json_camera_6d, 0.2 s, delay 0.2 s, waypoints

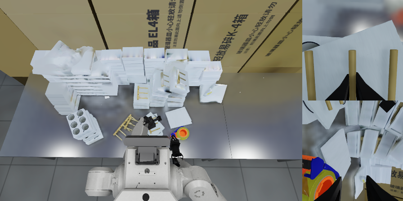R 178 298 1318, -7 -69 72, 4 -73 -69, 32. L 21 213 1455, 35 27 90, 34 85 -39, 9. Camera 1501, -1 -41 -91
{"right": {"position": [0.178, 0.298, 1.318], "rotation": [-0.997, 0.018, -0.080, 0.042, -0.726, -0.686], "gripper": 0.032}, "left": {"position": [0.021, 0.213, 1.455], "rotation": [0.871, -0.445, -0.209, 0.343, 0.855, -0.389], "gripper": 0.009}}

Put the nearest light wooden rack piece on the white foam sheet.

{"right": {"position": [0.178, 0.298, 1.318], "rotation": [-0.996, 0.014, -0.083, 0.047, -0.722, -0.690], "gripper": 0.034}, "left": {"position": [0.022, 0.216, 1.460], "rotation": [0.867, -0.450, -0.212, 0.347, 0.853, -0.390], "gripper": 0.000}}
